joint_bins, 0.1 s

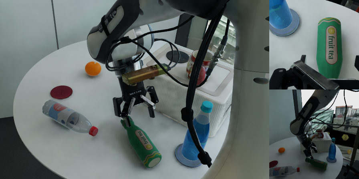R joints 3 28 10 -113 -12 108 -3, 449 77 101, -50 -25 -83, -41 91 -3, 88. Camera -123 217 702, 77 -14 -62, -12 -99 8

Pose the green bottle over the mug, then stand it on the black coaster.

128 128 128 128 128 128 128 255
